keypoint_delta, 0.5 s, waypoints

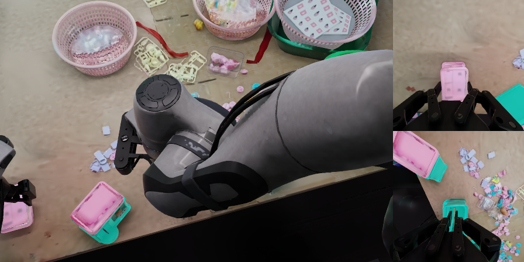R -57 865 304, 0 100 0, 8 0 100, 12. L -423 916 242, -1 100 0, 96 1 27, 72. Camera 955, 0 90 43, 100 0 0

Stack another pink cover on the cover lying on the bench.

R500511499501499497502499506 L491520509464499489541501511
